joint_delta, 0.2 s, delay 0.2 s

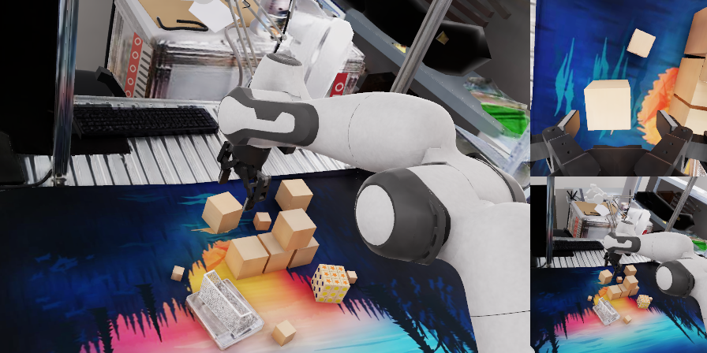R joints -1 56 -1 -64 2 121 27, 770 -15 100, 0 2 -100, -97 -26 -1, 85. Camera -23 490 822, 67 -48 -57, -38 -88 29

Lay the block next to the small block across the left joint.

R508536497558491476501499
